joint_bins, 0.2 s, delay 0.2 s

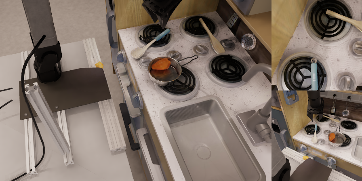R joints 7 96 70 -39 -6 -14, 354 51 163, 41 15 -90, 38 -93 1, 35. Camera 101 -533 675, 17 56 -81, 96 -29 0

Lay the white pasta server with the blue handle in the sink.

128 128 128 128 128 128 119
